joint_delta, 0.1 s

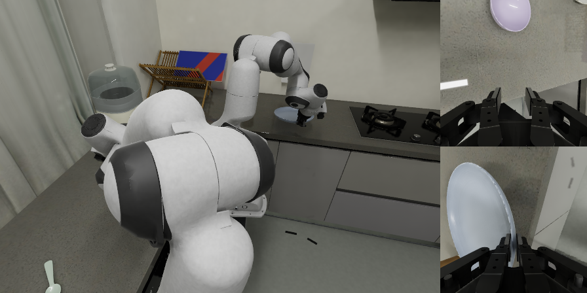R joints -114 8 -7 -134 67 153 -57, -278 -814 121, 12 -57 -81, -17 80 -58, 7. L joints -5 -15 -44 -140 -52 145 -53, 330 -139 229, 7 -52 -85, -7 -85 52, 34. Camera -114 472 816, 18 -79 -58, -97 -22 0

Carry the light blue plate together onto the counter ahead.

R506471492472482496508493 L500571457530490580421501
